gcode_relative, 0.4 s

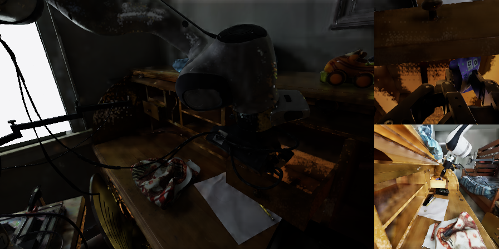R 679 -77 225, 39 15 -91, -26 96 5, 24. Camera 369 -393 521, 28 88 -39, 94 -33 -7

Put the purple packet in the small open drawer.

G91 G1 X-0.3 Y-0.2 Z-14.5 A0.0 B0.0 C-0.1 S0.1
